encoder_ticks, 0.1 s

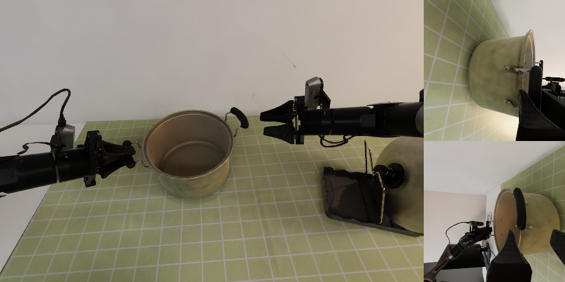R joints 3 118 -71 92 66 -50, 432 -81 158, 28 92 -27, 7 -30 -95, 48. L joints 22 96 -45 -82 61 49, 363 240 146, 54 -71 -46, 16 -45 88, 17. Camera 93 41 489, 66 2 -75, -1 -100 -4
2079,3385,1242,3091,2794,1483,48,2298,3140,1532,1118,2747,2610,17

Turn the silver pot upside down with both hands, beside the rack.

2082,3390,1234,3087,2794,1486,47,2291,3148,1532,1128,2781,2619,0
